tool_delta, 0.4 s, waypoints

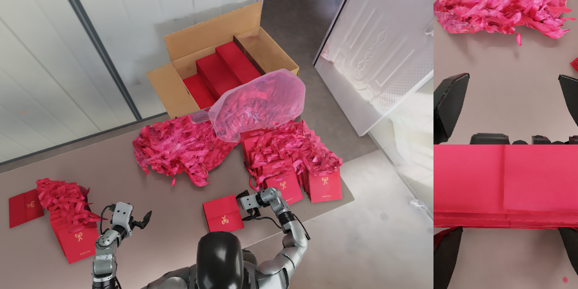R 92 1049 207, -73 65 -22, -30 -1 95, 82. L -280 851 168, 26 62 74, 95 -3 -31, 82. Camera 1059, -1 90 44, 100 1 0

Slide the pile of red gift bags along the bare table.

R502500513506498498500
